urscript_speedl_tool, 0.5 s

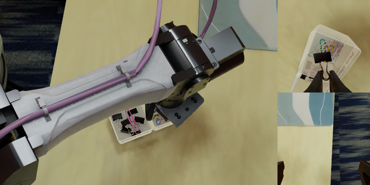R 359 484 197, 4 88 48, 100 -1 -6, 90. L 47 706 178, -3 100 3, 69 4 -72, 8. Camera 789, 0 96 27, 100 0 0

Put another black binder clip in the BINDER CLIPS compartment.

speedl(in_tool([0.000, 0.000, 0.000, 0.00, 0.00, 0.00]), a=5) # right
rq_move(0) # right
speedl(in_tool([0.001, 0.000, -0.002, -0.01, -0.01, 0.00]), a=5) # left
rq_move(243) # left
